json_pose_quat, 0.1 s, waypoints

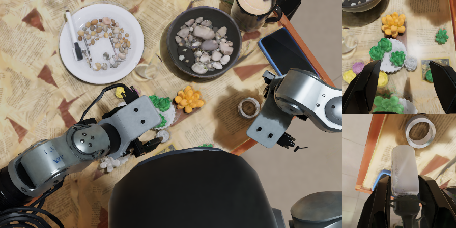R 202 -203 95, 14 -13 -98, 71 71 0, 26. L 198 37 101, 19 -62 -77, -95 -31 1, 56. Camera 101 18 732, 17 -3 -98, -20 -98 0
{"right": {"position": [0.202, -0.203, 0.095], "rotation": [0.088, 0.380, 0.920, -0.035], "gripper": 0.026}, "left": {"position": [0.198, 0.037, 0.101], "rotation": [0.207, 0.760, -0.552, 0.273], "gripper": 0.056}}

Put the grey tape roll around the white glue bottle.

{"right": {"position": [0.202, -0.178, 0.088], "rotation": [0.205, 0.211, 0.955, -0.038], "gripper": 0.015}, "left": {"position": [0.197, 0.037, 0.100], "rotation": [0.202, 0.760, -0.555, 0.271], "gripper": 0.057}}
